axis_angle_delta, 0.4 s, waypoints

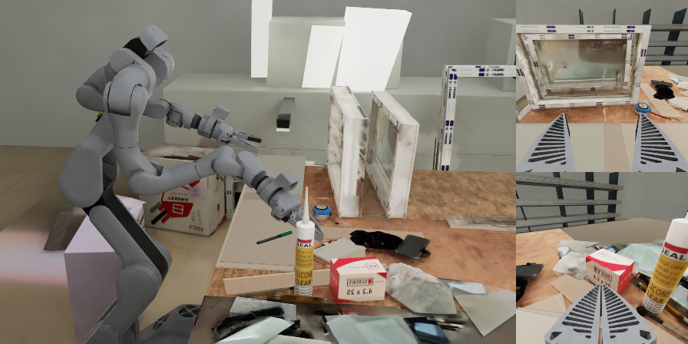R 580 -325 117, 72 -53 -44, -59 -81 2, 0. L 340 257 207, 94 0 -35, 0 -100 -1, 119. Camera 544 -1768 840, -9 93 -34, 100 10 0

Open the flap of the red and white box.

right position: 5.2 -2.0 -1.6; rotation: -0.16 -0.31 -0.94 7.5
